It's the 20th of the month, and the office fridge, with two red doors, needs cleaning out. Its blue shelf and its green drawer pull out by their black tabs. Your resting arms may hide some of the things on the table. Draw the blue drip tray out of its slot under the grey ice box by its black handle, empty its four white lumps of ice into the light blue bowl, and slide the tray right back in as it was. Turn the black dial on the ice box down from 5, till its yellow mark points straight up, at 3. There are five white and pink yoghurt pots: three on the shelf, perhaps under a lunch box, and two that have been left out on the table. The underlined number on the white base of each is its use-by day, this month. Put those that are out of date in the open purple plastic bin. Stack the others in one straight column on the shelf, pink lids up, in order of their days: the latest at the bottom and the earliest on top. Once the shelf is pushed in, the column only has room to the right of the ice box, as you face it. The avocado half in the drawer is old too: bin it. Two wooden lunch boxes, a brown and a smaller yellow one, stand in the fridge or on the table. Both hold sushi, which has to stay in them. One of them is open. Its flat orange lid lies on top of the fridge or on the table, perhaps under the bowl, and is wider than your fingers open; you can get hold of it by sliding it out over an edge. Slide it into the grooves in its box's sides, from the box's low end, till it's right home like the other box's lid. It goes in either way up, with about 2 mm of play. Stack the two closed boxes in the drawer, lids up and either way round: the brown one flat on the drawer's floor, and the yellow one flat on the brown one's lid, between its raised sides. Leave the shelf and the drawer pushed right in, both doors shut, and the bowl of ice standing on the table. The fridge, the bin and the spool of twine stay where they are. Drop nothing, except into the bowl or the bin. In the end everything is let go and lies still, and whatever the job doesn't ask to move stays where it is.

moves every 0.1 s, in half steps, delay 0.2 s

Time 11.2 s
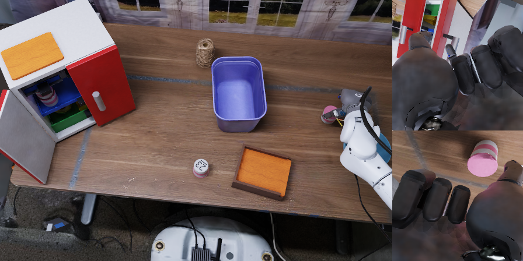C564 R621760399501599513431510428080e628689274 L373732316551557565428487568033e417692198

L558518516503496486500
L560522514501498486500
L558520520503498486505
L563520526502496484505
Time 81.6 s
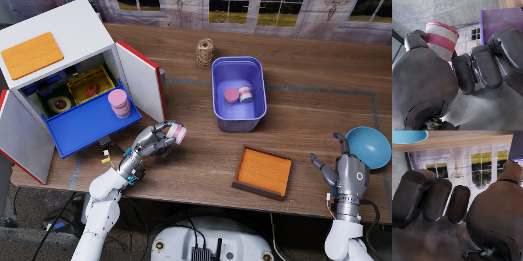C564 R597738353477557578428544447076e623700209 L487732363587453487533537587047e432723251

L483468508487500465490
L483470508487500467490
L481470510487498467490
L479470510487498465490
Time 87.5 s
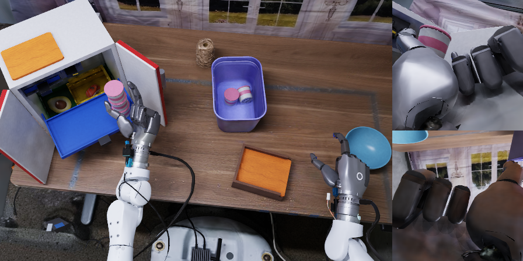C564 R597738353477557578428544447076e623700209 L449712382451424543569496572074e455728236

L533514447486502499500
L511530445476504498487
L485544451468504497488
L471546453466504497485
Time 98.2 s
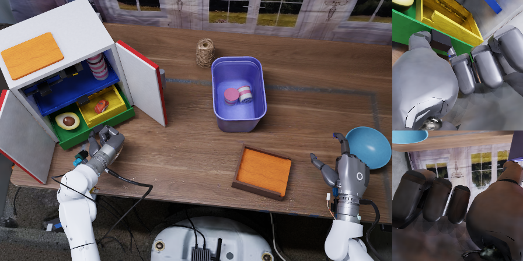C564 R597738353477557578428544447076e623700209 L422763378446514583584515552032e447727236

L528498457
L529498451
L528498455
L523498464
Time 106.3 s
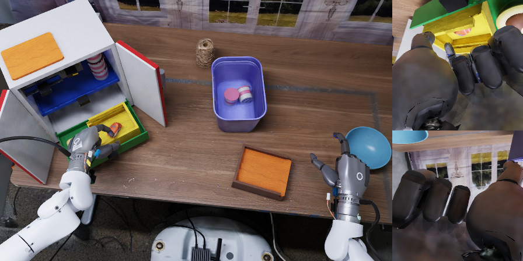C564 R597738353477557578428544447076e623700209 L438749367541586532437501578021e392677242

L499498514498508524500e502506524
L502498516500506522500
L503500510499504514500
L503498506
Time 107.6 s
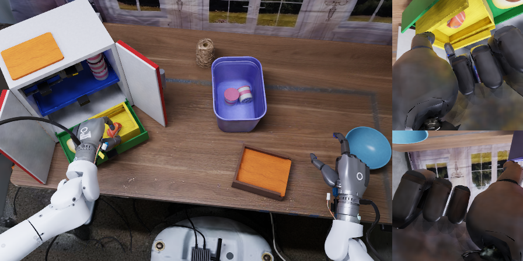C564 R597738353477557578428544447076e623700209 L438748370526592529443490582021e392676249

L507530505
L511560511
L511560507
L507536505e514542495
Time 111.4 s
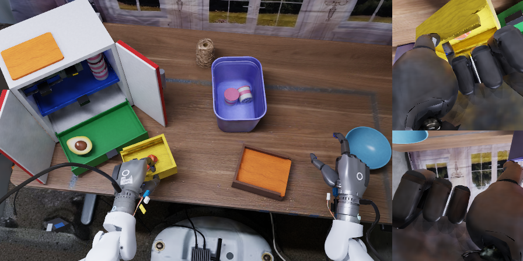C564 R597738353477557578428544447076e623700209 L473747335530591527455488589005e395685237

L495542472
L496536484
L497536492
L497538492
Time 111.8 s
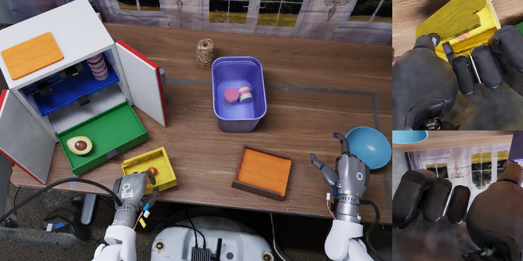C564 R597738353477557578428544447076e623700209 L472756330530592526455489589005e396686233

L497530494
L500524496
L500520496
L500516496
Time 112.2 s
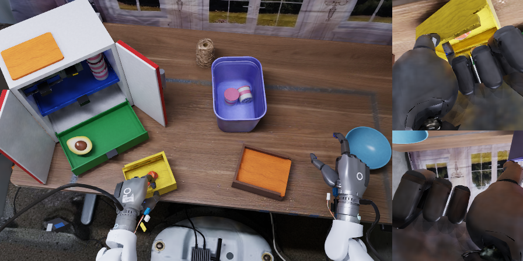C564 R597738353477557578428544447076e623700209 L471763328530592526455490589005e397687232

L500514496
L500512498
L500510500
L500504500500500502514
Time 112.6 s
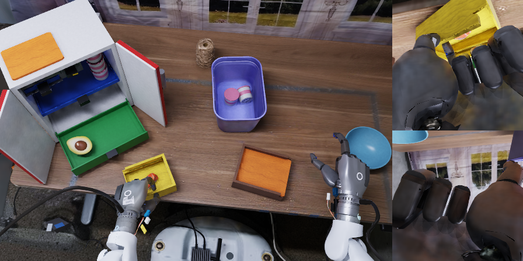C564 R597738353477557578428544447076e623700209 L471765328530592526455490589005e398688231

L500498500500500502510
L502498498500500500505
hold
L500504498
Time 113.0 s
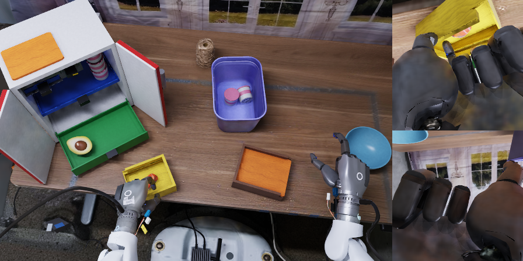C564 R597738353477557578428544447076e623700209 L471765328529592527455489589011e397688231

L500504498
L500504496
L500504498
L500502498
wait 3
L493476495
L487450491
L480454524498508504508
L475470555497514508508
L476478561499512510500
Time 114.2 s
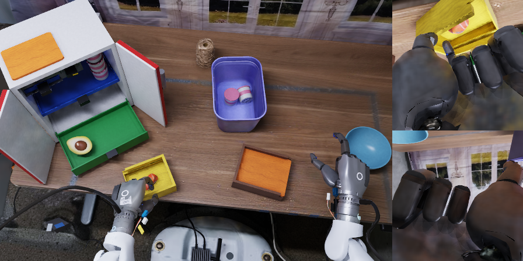C564 R597738353477557578428544447076e623700209 L469760328530593523457491590015e395683233

L474484561499512510510
L472488565495516511509e492480525
L467486572497516512505e496486520
L458484568499514512510
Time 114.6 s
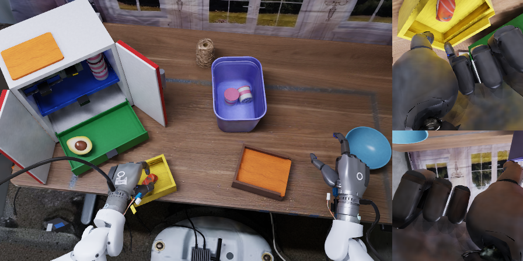C564 R597738353477557578428544447076e623700209 L465757340525595517468492594025e392676240

L452484565499516514510
L453486557499512514505
L446486547500512516510e500502498
L440486542500514516509e501508486
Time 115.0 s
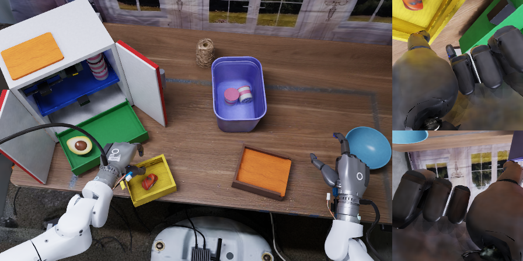C564 R597738353477557578428544447076e623700209 L457755351518597513479491597035e391672243

L438484542499510514505
L435482538502512516510
L433484531502514518510e499502492
L428488527502512516505e501508492
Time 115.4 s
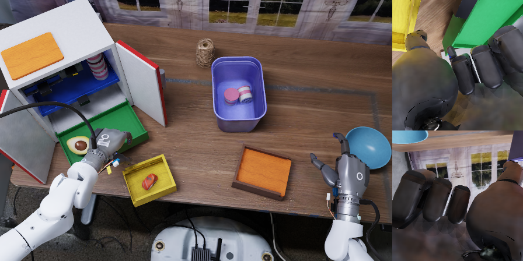C564 R597738353477557578428544447076e623700209 L446753358509599510491490599047e391672243

L429486529502510516511
L424486528504512518511
L430488523504514516505
L427496517502514516513e500506504
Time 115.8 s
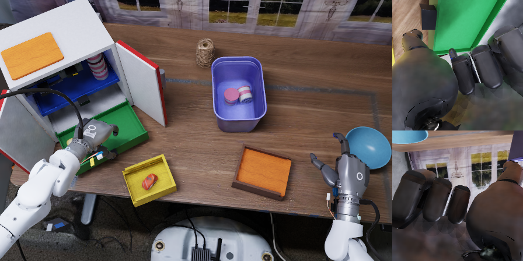C564 R597738353477557578428544447076e623700209 L432751363497599511502489599060e391671243

L427500515502514516512e503510506
L433500513501512514506
L459498510501508508500
L469500507503506506515
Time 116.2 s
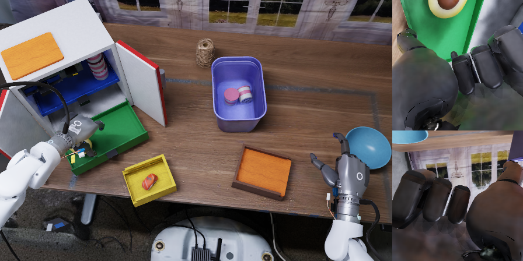C564 R597738353477557578428544447076e623700209 L419752365488599512514490598072e391671244

L470506501503508508514e502514500
L468508499501508508506e504518500
L476506502500506504500
L480502504502504502500
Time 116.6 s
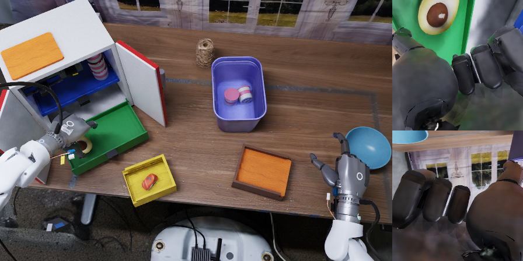C564 R597738353477557578428544447076e623700209 L413753364483598513520490597085e391671245

L484504502502504502500
L484504500500504504500
L486502499e504516500
L486502501500504504500e504520500
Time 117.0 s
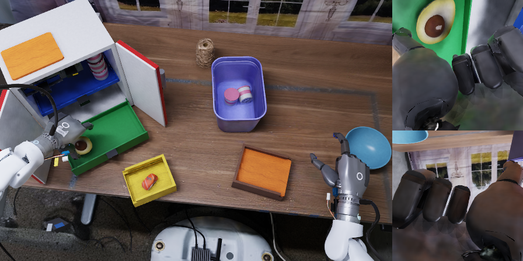C564 R597738353477557578428544447076e623700209 L409754364482597515523490597085e391673245

L488500505
L494498505
hold
hold
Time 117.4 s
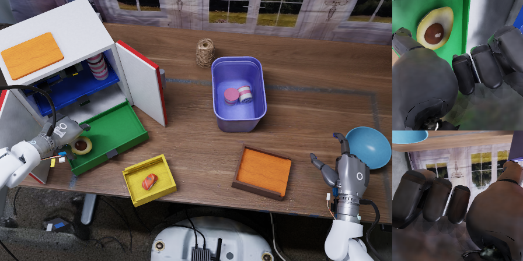C564 R597738353477557578428544447076e623700209 L407754364480597515525490596085e391674246

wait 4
L496528504
L491558509
L488560505
L492540501e509530509
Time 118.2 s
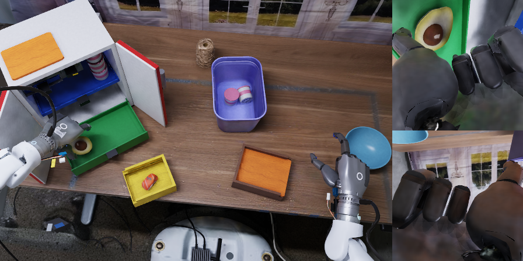C564 R597738353477557578428544447076e623700209 L406759366480597516526489596085e392676247

L496524502e510534501
L500510504502500498460
L500500504502500500460
L500500502500500500460
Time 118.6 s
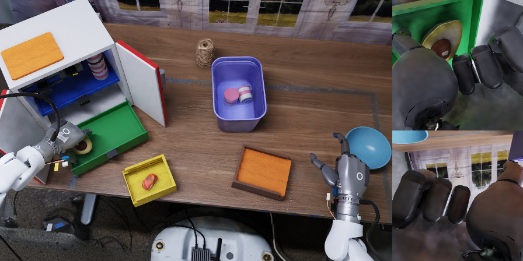C564 R597738353477557578428544447076e623700209 L405765366480597516526490596062e393679249

L500500500500500500460
L500500500500500500460
L500500500500500500460
L500474500
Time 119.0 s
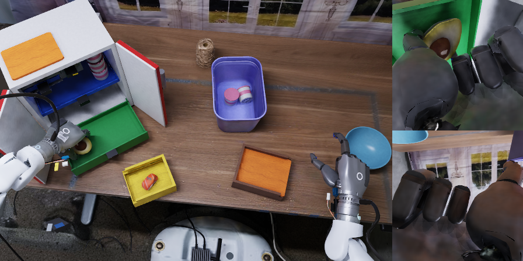C564 R597738353477557578428544447076e623700209 L405765366480597516526490596054e393679249

L500446500
L500428504
L500426504
L500454502e501502490
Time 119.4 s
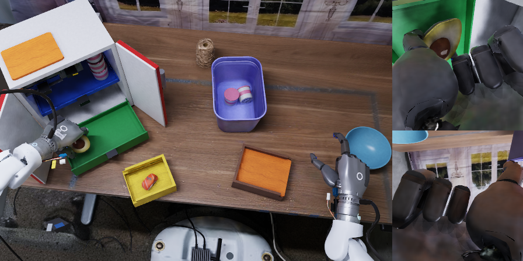C564 R597738353477557578428544447076e623700209 L405757366480597515526490596054e392678247

L500484502e502508496
hold
hold
hold
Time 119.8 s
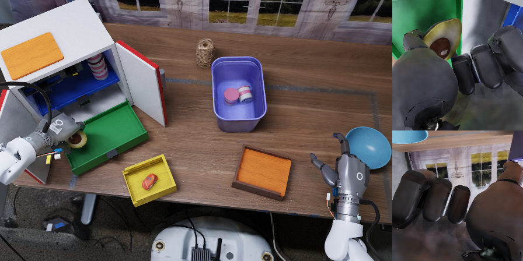C564 R597738353477557578428544447076e623700209 L405752366480597516526490596054e392677246

hold
L530496503
L559494506
L579492508
L551494505
L551494505
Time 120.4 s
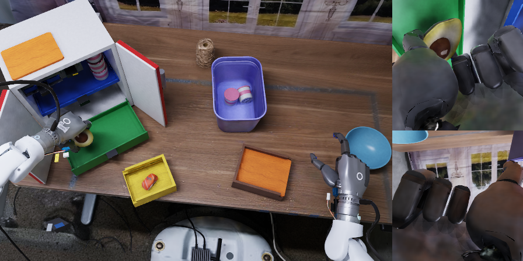C564 R597738353477557578428544447076e623700209 L414751367480597515525490596054e392678246

L561494506500500498490
L579492506
L549494505e507518505
L551494505e507520505
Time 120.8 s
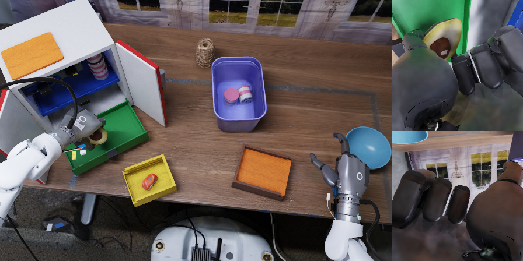C564 R597738353477557578428544447076e623700209 L425750368481597515526490596054e393680247

L563494508502500498490
L579490508
L551496503
L551494503
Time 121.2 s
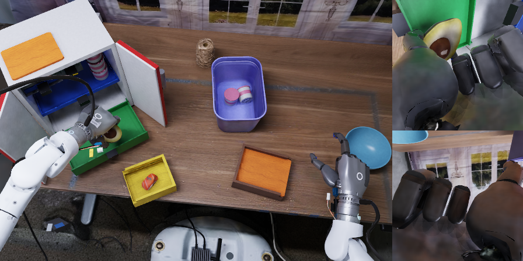C564 R597738353477557578428544447076e623700209 L436749370481597516526489596054e394682249

L561494506
L579492506502504498490
L551496503
L549496505
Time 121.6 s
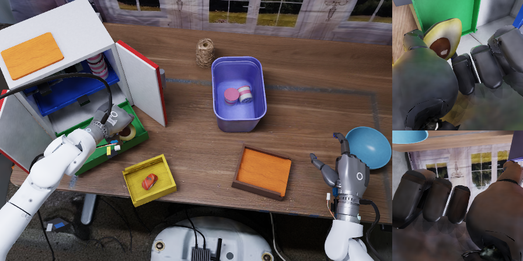C564 R597738353477557578428544447076e623700209 L448747371482597517526488596054e395684253

L559492508e515528529
L579488508e519534534
L553494505
L551492505
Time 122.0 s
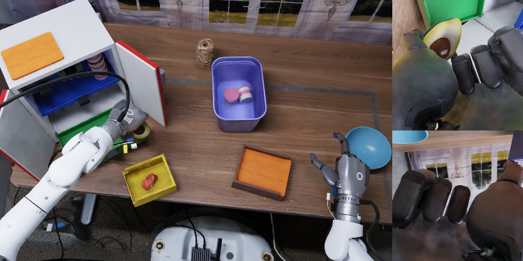C564 R597738353477557578428544447076e623700209 L459746372482597517527489596054e397688258

L561492508
L577488508
L577488510
L577486510
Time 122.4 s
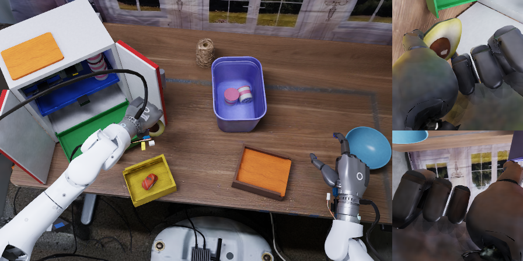C564 R597738353477557578428544447076e623700209 L470745374482597517527488596054e401694264

L573486511
L572482513
L572480515500502500490
L560482514
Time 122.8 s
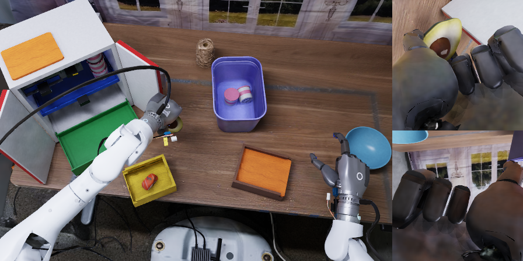C564 R597738353477557578428544447076e623700209 L484743376482597517527488596054e409701272

L547470532498500504490
L539458548497498510490
L546458560501498506490
L550474557
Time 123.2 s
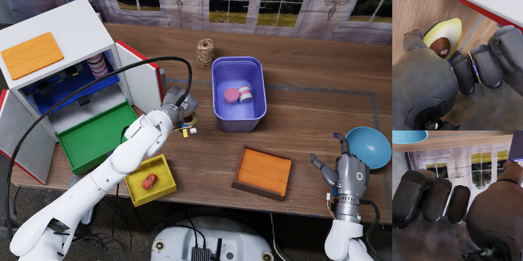C564 R597738353477557578428544447076e623700209 L494737382478596515527491596054e418704283

L545490548
L545492548
L549494549
L551496547
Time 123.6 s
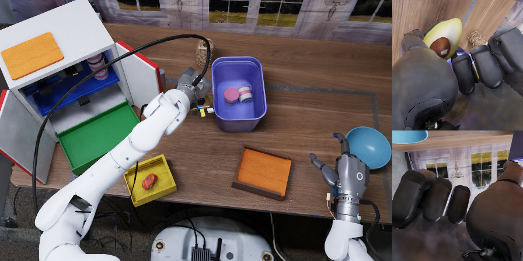C564 R597738353477557578428544447076e623700209 L504733393478596516527490596054e429704295

L551496547
L553498549
L555496551500500498490
L531498531
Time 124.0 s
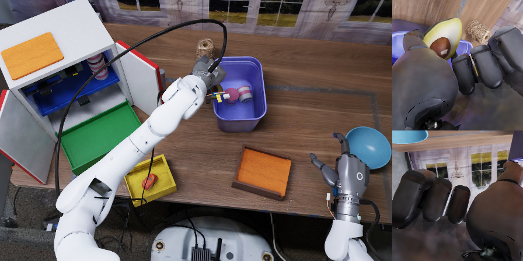C564 R597738353477557578428544447076e623700209 L515732402478596516527490596054e439702304

L529500531
L542500542
L557496549
L533498531
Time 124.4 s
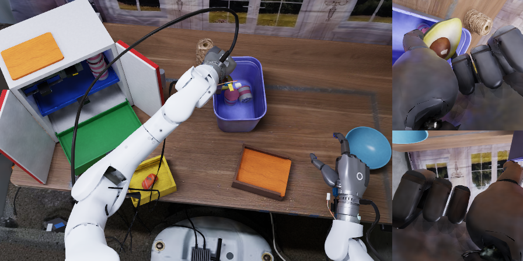C564 R597738353477557578428544447076e623700209 L523732410479596516527490596054e448699309

L531500529500498498490
L538502536
L542498538
L529498533
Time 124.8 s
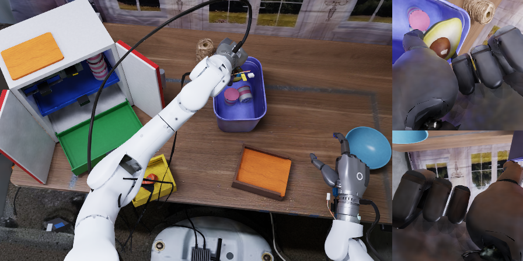C564 R597738353477557578428544447076e623700209 L532731417480597516526490596054e457695314

L516500519
L509512511
L509520509
L509522507
